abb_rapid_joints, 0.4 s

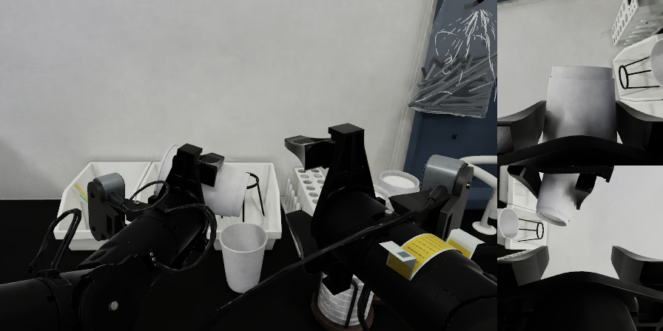R joints 35 83 -54 36 -24 55, 399 -81 318, 93 36 -5, 2 7 100, 84. L joints -35 106 -71 -28 -29 -56, 482 21 268, 93 -37 -4, 2 17 -99, 73. Camera 96 -13 488, 90 -4 -44, -4 -100 2
T_ROB_R: MoveAbsJ [34.7,82.7,-54.1,36.1,-23.9,54.7], vmax, fine, tool0;
T_ROB_R: g_MoveTo 84.4;
T_ROB_L: MoveAbsJ [-35.5,106.0,-71.1,-28.3,-29.1,-56.2], vmax, fine, tool0;
T_ROB_L: g_MoveTo 73.4;

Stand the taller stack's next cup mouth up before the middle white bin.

T_ROB_R: MoveAbsJ [22.6,79.8,-57.1,30.8,-0.7,39.7], vmax, fine, tool0;
T_ROB_R: g_MoveTo 85.6;
T_ROB_L: MoveAbsJ [-31.0,112.5,-70.4,-22.6,-33.2,-41.8], vmax, fine, tool0;
T_ROB_L: g_MoveTo 70.9;
